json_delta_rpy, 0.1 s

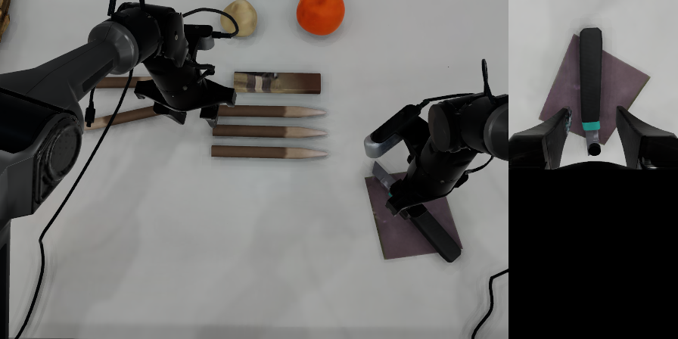R 297 -201 53, -5 1 -100, -61 79 4, 52. L 418 127 64, 1 -14 -99, 15 98 -14, 44. Camera -12 14 861, 40 3 -92, 3 -100 -1

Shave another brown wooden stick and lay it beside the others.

{"right": {"grip": 0.53}, "left": {"position": {"x": 1.4, "y": 2.4, "z": -0.1}, "rotation": {"roll": 0.1, "pitch": 0.4, "yaw": 4.0}, "grip": 0.45}}
